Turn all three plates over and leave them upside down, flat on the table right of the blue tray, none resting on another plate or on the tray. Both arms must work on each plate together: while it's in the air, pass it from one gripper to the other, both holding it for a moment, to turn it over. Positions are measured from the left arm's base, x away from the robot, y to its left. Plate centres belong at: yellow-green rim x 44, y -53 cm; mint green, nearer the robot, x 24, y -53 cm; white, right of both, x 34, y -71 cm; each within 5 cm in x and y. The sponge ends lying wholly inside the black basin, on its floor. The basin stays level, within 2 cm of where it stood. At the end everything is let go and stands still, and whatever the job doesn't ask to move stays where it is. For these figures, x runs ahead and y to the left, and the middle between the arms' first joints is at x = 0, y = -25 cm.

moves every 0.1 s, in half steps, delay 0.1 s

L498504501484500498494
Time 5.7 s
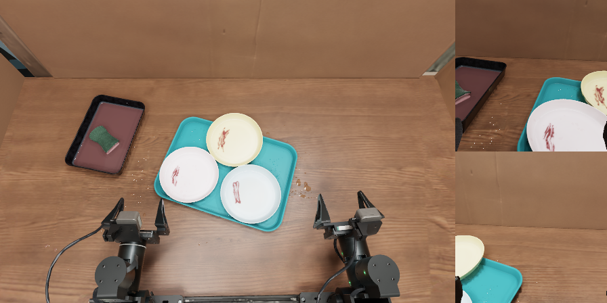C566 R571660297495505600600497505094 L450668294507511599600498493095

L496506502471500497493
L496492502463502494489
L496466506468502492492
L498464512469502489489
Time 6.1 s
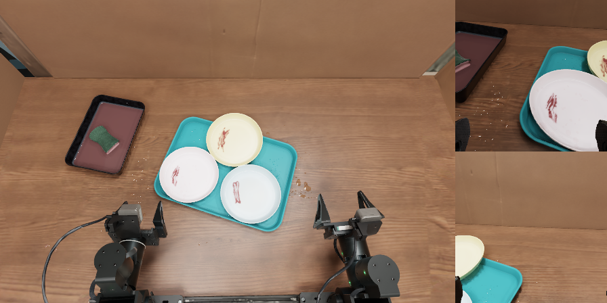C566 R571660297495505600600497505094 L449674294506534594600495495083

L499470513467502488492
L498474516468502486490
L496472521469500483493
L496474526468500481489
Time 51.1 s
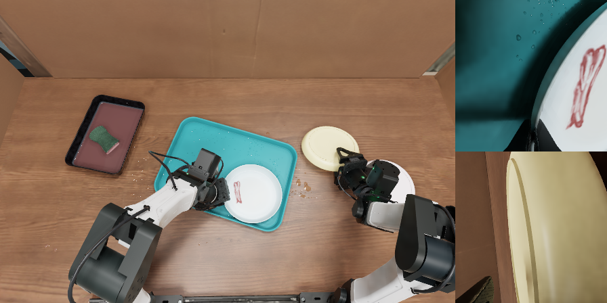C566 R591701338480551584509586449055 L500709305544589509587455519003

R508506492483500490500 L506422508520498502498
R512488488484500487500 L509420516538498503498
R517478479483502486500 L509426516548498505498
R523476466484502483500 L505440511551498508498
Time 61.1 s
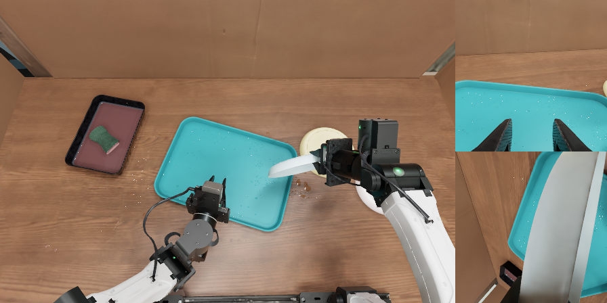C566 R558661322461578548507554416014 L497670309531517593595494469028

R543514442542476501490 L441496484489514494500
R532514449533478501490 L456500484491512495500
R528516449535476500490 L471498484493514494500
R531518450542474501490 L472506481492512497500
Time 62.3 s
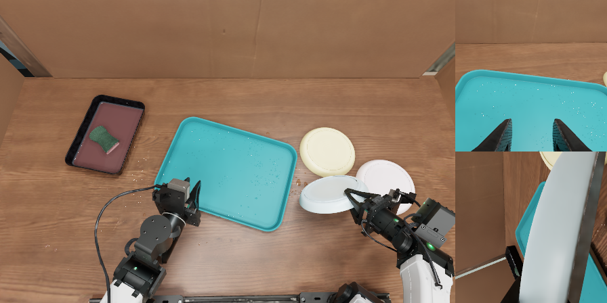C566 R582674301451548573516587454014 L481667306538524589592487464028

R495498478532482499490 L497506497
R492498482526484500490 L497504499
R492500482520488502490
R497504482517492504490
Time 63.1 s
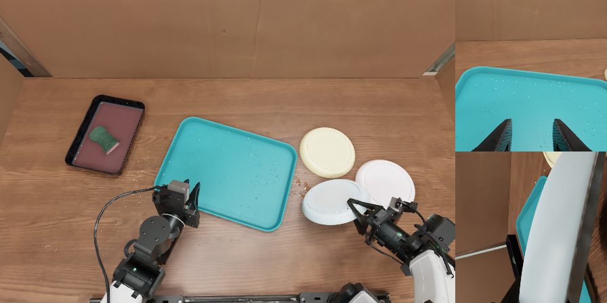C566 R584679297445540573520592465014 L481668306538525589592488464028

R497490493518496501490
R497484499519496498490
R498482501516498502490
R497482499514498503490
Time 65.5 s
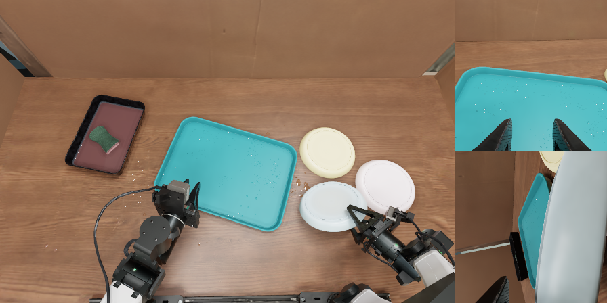C566 R585686293444533576517594471036 L481668306538525589592488464028

R519556488489496481509
R516564487483496481506
R512566488481496480508
R505568487476496484506
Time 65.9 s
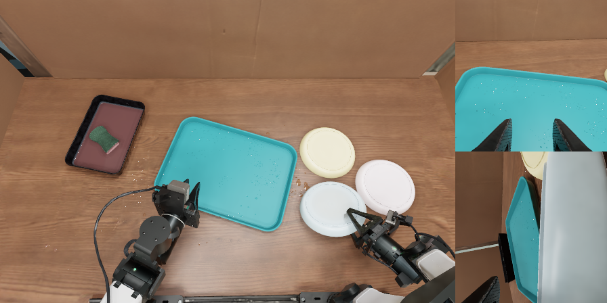C566 R588692291446538575523592470048 L481668306538525589592488464028

R499562487474498490507
R497556488473500492505
R499544483468500492506
R501534478466500491500
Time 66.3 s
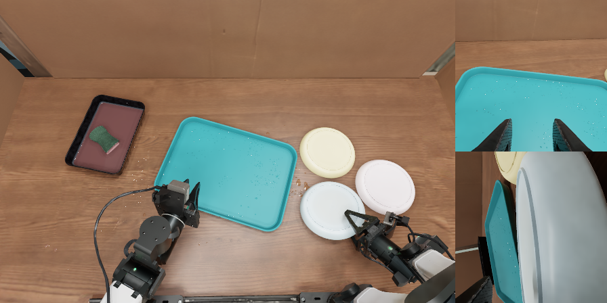C566 R589699291449547572531588464057 L481668306538525589592488464028

R513526468465500485500
R524520464465498480500
R540516457467498475500
R556512454472496471500
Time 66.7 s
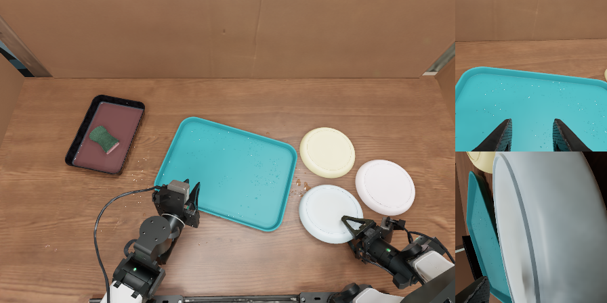C566 R588701286450558564532581451059 L481668306538525589592488464028

R555484457480494474500
R549458462488492477500
R541432478495490478500
R533418490498490479500
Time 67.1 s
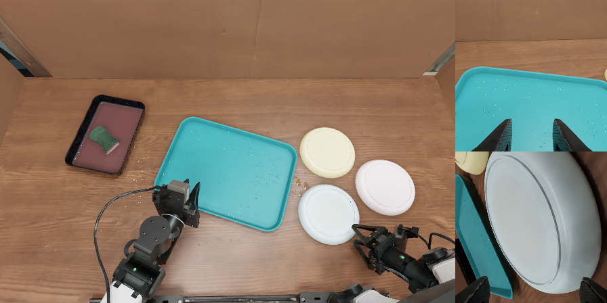C566 R593696279453566559534575443059 L481668306538525589592488464028

R524426496497492482500
R521438498496494485500
R515466496493496490500
R513488494494496492500
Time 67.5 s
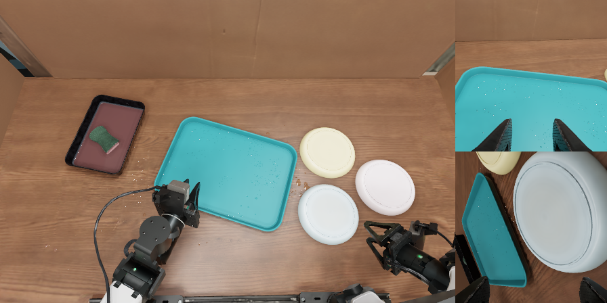C566 R595684279455567559539574446059 L481668306538525589592488464028

R510498493492498492500
R510500493493498494500
R510500493491498495500
R510502493491498495500
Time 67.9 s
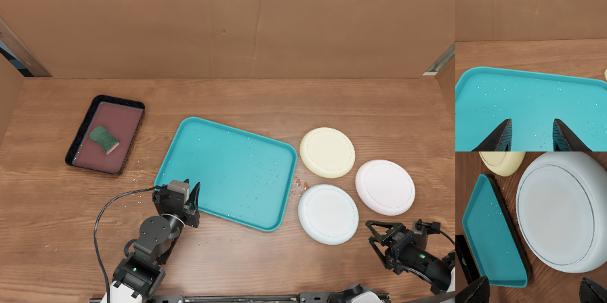C566 R596683279456567559540574446059 L481668306538525589592488464028

R508500494494498496500
R505502496
R503502497
hold
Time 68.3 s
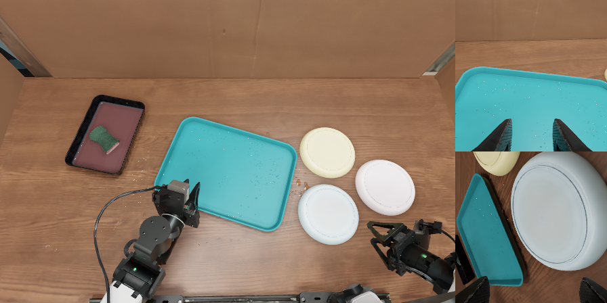C566 R597683279457570557542572444059 L481668306538525589592488464028

hold
hold
hold
hold
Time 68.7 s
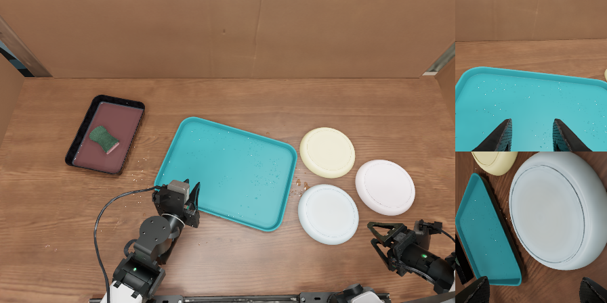C566 R597683278456570557542571444059 L481668306538525589592488464028

hold
hold
hold
hold
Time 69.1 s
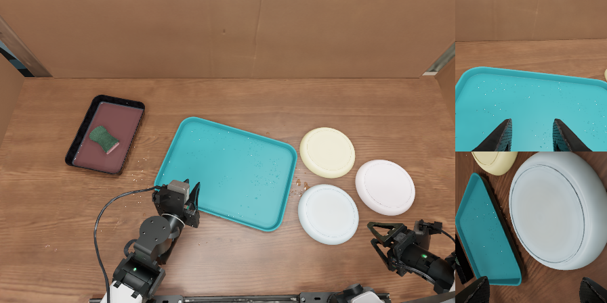C566 R597683278456570557542571444059 L481668306538525589592488464028

hold
hold
hold
hold
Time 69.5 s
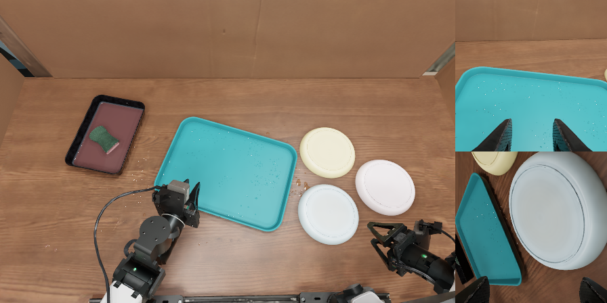C566 R597683278456570557542571444059 L481668306538525589592488464028

hold
hold
hold
hold
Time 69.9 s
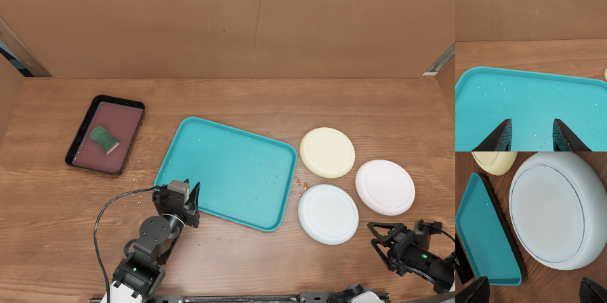C566 R597683278456570557542571444059 L481668306538525589592488464028

done
